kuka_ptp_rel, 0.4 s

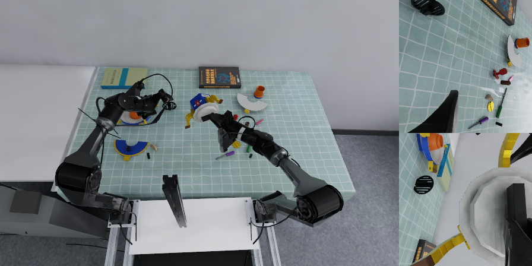R joints 20 68 -39 -69 -32 -32, 290 -77 294, 63 76 -14, 7 13 99, 10. L joints -15 82 -74 -31 48 -21, 368 136 274, 52 -51 -69, 16 -73 66, 98. Camera -194 -8 968, 52 -2 -85, -1 -100 2

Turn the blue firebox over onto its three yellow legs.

R: PTP_REL {A1 -1.45, A2 -2.74, A3 3.12, A4 -1.98, A5 -4.87, A6 -5.43}
R: GRIP(0.0)
L: PTP_REL {A1 -0.22, A2 0.21, A3 -2.35, A4 -8.74, A5 5.36, A6 0.85}
L: GRIP(97.8)
